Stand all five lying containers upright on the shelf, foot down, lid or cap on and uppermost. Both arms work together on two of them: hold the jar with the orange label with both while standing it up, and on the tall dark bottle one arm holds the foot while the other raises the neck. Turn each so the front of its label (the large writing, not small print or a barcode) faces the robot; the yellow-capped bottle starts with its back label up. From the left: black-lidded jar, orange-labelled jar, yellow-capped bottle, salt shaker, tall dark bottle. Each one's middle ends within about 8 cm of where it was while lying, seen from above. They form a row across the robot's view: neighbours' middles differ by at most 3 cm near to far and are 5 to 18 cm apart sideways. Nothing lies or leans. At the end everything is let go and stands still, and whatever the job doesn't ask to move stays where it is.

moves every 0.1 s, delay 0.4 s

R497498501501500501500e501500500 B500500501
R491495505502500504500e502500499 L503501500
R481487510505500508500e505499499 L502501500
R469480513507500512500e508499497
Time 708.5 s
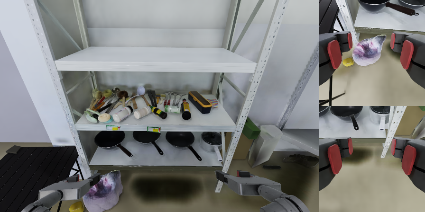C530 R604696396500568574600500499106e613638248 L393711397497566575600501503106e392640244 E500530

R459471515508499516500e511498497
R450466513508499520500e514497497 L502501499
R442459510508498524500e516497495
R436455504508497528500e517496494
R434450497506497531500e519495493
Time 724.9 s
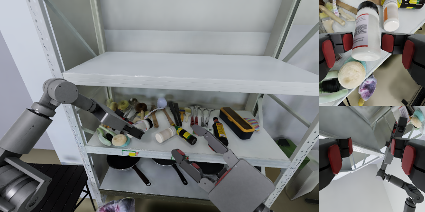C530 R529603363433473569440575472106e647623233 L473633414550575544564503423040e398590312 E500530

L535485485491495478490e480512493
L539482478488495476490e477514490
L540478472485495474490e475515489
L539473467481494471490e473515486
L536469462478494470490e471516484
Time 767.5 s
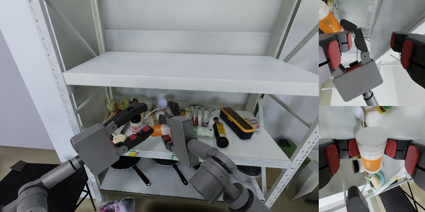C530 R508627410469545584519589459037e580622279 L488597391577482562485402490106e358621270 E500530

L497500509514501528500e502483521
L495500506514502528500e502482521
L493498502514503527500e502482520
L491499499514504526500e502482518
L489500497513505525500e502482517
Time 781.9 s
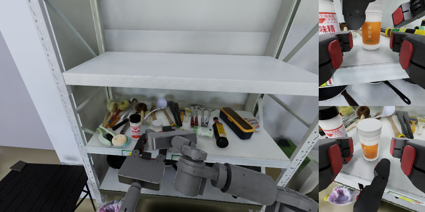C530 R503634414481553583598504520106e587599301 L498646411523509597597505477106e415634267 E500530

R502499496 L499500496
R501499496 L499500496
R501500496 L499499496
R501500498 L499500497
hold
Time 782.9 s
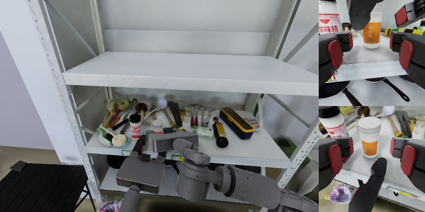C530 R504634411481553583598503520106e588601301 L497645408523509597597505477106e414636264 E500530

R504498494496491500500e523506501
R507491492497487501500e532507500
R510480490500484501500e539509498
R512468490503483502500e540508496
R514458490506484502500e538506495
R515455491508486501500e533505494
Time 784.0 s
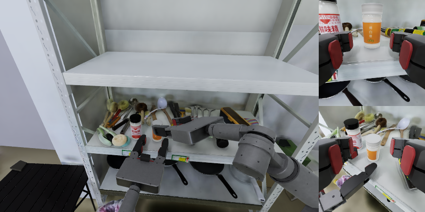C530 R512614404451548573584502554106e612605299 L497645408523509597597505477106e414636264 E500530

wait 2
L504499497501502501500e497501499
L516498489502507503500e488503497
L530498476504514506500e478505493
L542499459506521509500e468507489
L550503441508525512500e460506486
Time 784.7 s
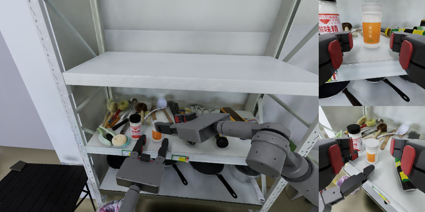C530 R514610403449546573582501557106e616606298 L497645408523509597597505477106e414636264 E500530

L554508423508528514500e457504485
L552513408508530514500e454501484
L544517399507530514500e455498484
L533521397507528513500e458496486
L523520405505525511500e464494488
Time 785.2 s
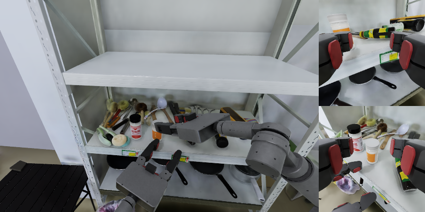C530 R514610403449546573582501557106e616606298 L516644387552505585582523448106e399638259 E500530

L514518424504519509500e473494491
L506510454502511505500e484496495
L501504482501504502500e493498499
L500501496
hold
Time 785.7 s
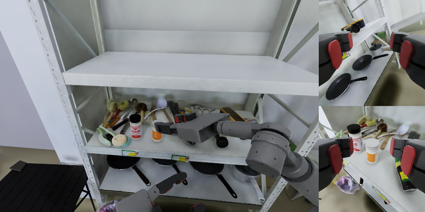C530 R513610403449546573582501557106e616606298 L535652337585512551541545421106e379637252 E500530

hold
hold
L498499504498500499500e499499501
L491499513492498497500e498499500
L483497524485496493500e496499498
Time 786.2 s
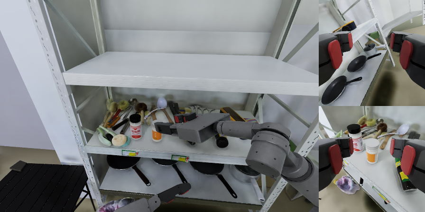C530 R513610403449546573582501557106e616606298 L536654329588514546535547419106e375636251 E500530

L474492534478495488500e495499495
L466484539474494484500e494498493
L459472541471493480500e493498492
L454461540471494477500e492497491
L449447535471496473500e492497490
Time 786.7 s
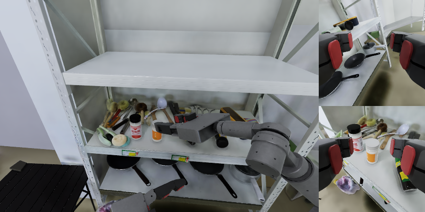C530 R514610403449546573582501557106e616606298 L531653336587515547540532414106e374635251 E500530

L445434529473497471500e493497490
L442424522476499470500e493497489
L442420512480501471500e494497490
L444419503485503473500e495497490
L450426495489504477500e497498491
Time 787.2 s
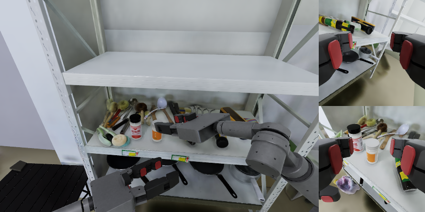C530 R513610403449546573582501557106e616606298 L507633357587504550548467419106e370634246 E500530

L457437490492505481500e498498492
L468452489495504486500e498498494
L481471492497502492500e499499496
L492489497499501497500e500500498
L499498499
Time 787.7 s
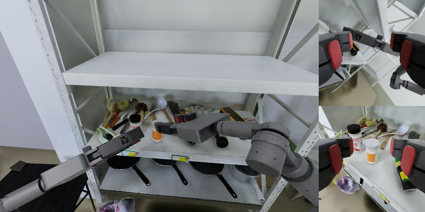C530 R513610403449546573582501557106e616606298 L479593360585479549520427434106e368633241 E500530

hold
hold
hold
B500496500
B499491500
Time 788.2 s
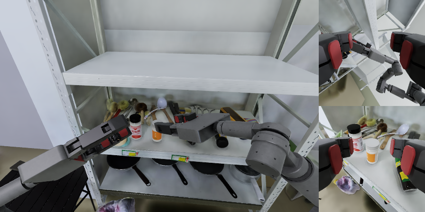C530 R513610403449546573582501557106e616606298 L471584358584472548510423437106e367632240 E500530

B499486500
B499482500
B498481500
B498480500
B498480500
B498480500
B498480500
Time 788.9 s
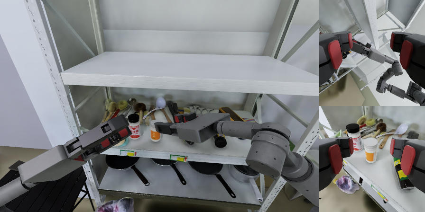C530 R512611401449546572582501557106e614606296 L470584356583472548510423437106e366633238 E500530

B498480500
B498480500
B498480500
B498480500
B498480500
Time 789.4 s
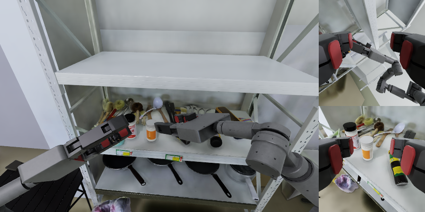C530 R514611403448546572582501558106e617607299 L473585358583472548511423437106e369633238 E500530

B498480500
B498480500
B498480500
B498480500
B498480500
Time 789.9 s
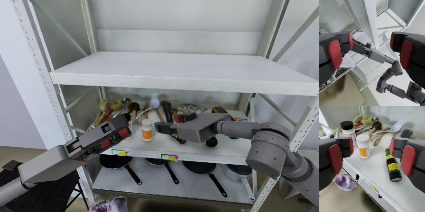C530 R513609404449546572582501557106e615604299 L471582359583472548510423437106e367631241 E500530

B498480500
B498480500
B498480500
B498480500
B498480500
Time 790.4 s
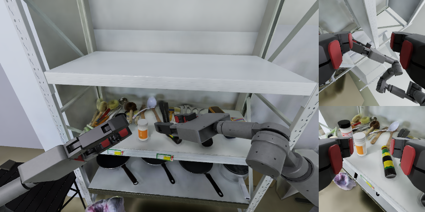C530 R513611401449546573582501557106e614606296 L471584357584472547510423437106e365633239 E500530

B498480500
B498480500
B498480500
B498480500
B498480500
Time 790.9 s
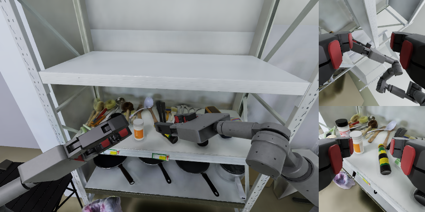C529 R511609402449546573582501557106e613604297 L469582358584472547510423437106e364631239 E500530

B498480500
B498480500
B498480500
B498480500
B498480500
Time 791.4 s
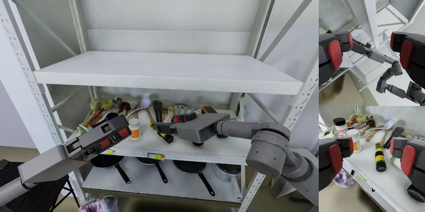C530 R508614399449546572582501557106e611609294 L466587354583472548510423437106e362636236 E500530

B498480499
B498480500
B498480500
B498480500
B498480500
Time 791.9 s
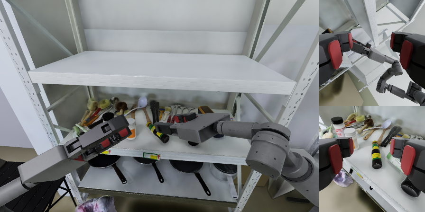C529 R513608402449546573582501557106e615604297 L471581358583472548510423437106e367630239 E500530

B498480500
B498480500
B498480500
B498480500
B498480500
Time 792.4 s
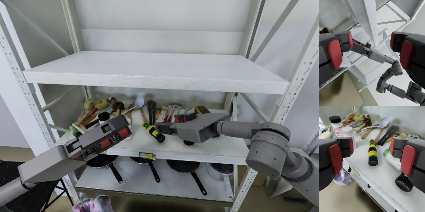C529 R509607407448546572581501559106e613602304 L468580361583472549511423437106e366628241 E500530

B498480500
B498480500
B498480500
B498480500
B499485500
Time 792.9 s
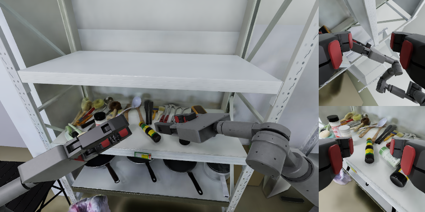C530 R511611402449546573582501557106e613607297 L469584358584472547510423437106e365633240 E500530

B499490500
B500495500
hold
hold
hold
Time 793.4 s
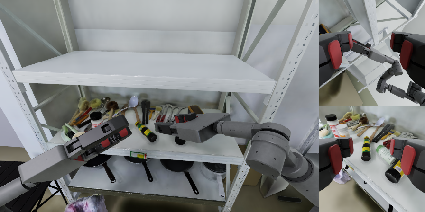C530 R515612403449546573582501557106e617607299 L474585359583472548510423437106e369634240 E500530

R496505504e496503499
R483517513500501501500e484510496
R468533521e469516491
R457546521e460520487
R453551515e458519484
R456547506500498499500e463515484
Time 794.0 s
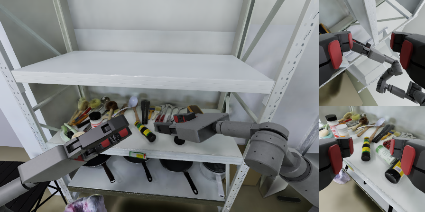C530 R512609408449545573582501557106e613605300 L471582362584472547510423437106e367630244 E500530

R470531501e476509489
R486512499e490504495
R496501500
hold
hold
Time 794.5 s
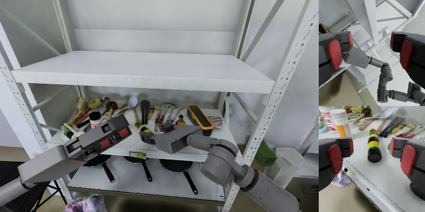C530 R492632415449546572582501557106e596613295 L471582362584472547510423437106e367630244 E500530

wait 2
R499505503
R498510506
R497512507e510493508
R496511507500499500500e513490511
R496510508
R497512508
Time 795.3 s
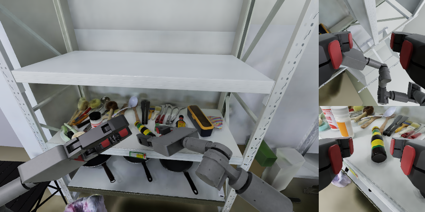C530 R489634416448546572582501558106e593614294 L471582362584472547510423437106e367630244 E500530

R497507504e507493506
R495504505e507490509
R494504509
R493506511
R492506510
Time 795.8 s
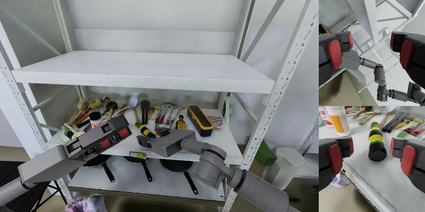C530 R489641420448546572582501558106e596611296 L471582362584472547510423437106e367630244 E500530

R491505509
R492506510e494491506
R495504506e499493505
R498500502500499500460
R499499500500499500460
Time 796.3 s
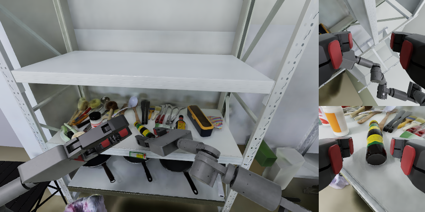C530 R485644425448546572581501558106e594607300 L471582362584472547510423437106e367630244 E500530

R499500500500500500460
R500500500501500500460
R500500500501500500461
R500500500500500500482
R500499500500500500492
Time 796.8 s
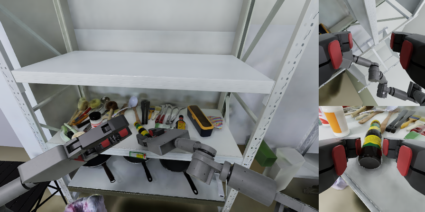C530 R483646426447546571581502559055e593604302 L471582362584472547510423437106e367630244 E500530

R500499500500500500493
R500500500500500500493
R500494500
R500487500
R500485500
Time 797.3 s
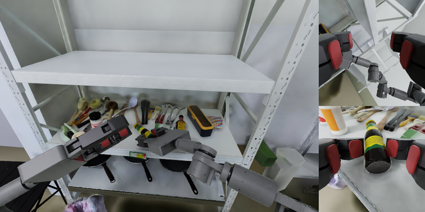C530 R484647427448547572581501558018e593604301 L471582362584472547510423437106e367630244 E500530

R500488500
R500488500
R500486500
R500485500
R500485500
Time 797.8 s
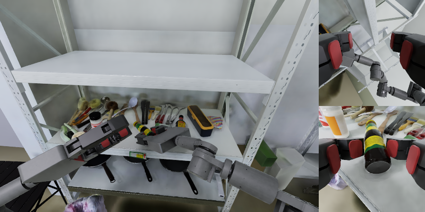C530 R483642426448546572581501558018e594603303 L471582362584472547510423437106e367630244 E500530

R500486500
R500489500
R501494500
hold
hold
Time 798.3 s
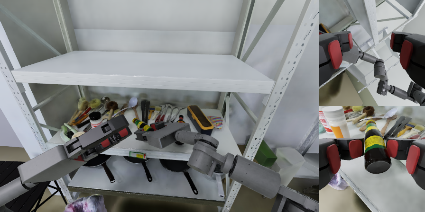C530 R483635426448546571581501558018e594600305 L471582362584472547510423437106e367630244 E500530

hold
hold
R500498500500500502493e503502499
R501493499500500507493e512507497
R503486496500500513493e523512494
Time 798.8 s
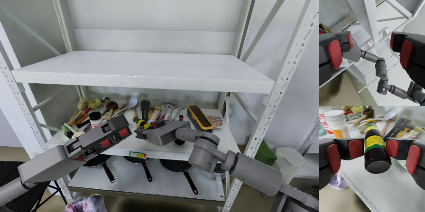C530 R483633426448546571581501558018e595599305 L471582362584472547510423437106e367630244 E500530

R506479491499499519493e534517489
R509471483498498523493e542520484
R513464473497497526493e549520479
R516459460497495528493e554519473
R519455448496492528493e556516467
R520452437496490526493e554511464
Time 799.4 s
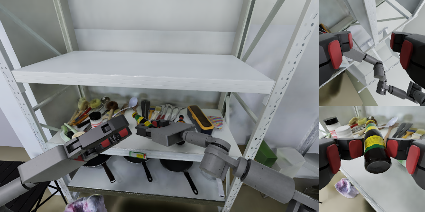C530 R484625423438534571578519559018e605604301 L471582362584472547510423437106e367630244 E500530

R520452429494489525493e551506463
R519454424494487522493e547501463
R516458425494487518493e541497466
R514465433495488514493e532495471
R511474448496491511493e523495478
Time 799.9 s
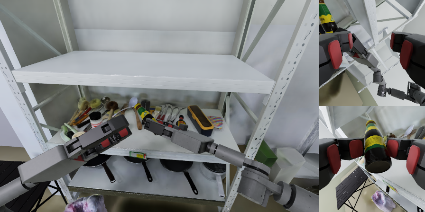C530 R492602398420504560551557564018e631612286 L471582362584472547510423437106e367630244 E500530

R507485469498494506493e514496487
R503494489498498502493e505498495
R500499498
hold
hold
